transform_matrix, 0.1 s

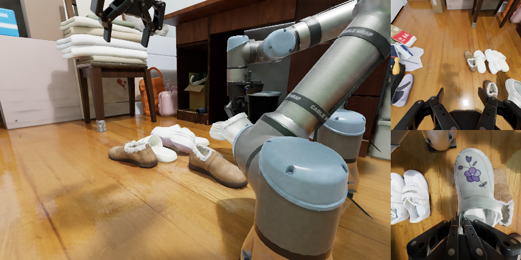R 334 -157 159, 0 -7 -100, 7 99 -7, 9. L 371 280 414, 47 0 -88, 0 -100 -1, 88. Camera -64 522 339, 66 -71 -26, -73 -68 0
right matrix: -0.997 0.072 -0.003 0.334 0.072 0.995 -0.071 -0.157 -0.002 -0.071 -0.997 0.159; gripper: 0.009
left matrix: 0.883 -0.001 0.469 0.371 -0.004 -1.000 0.005 0.280 0.469 -0.006 -0.883 0.414; gripper: 0.088

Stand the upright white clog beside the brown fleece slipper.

right matrix: -0.998 0.066 -0.003 0.334 0.066 0.995 -0.071 -0.158 -0.002 -0.071 -0.997 0.141; gripper: 0.000
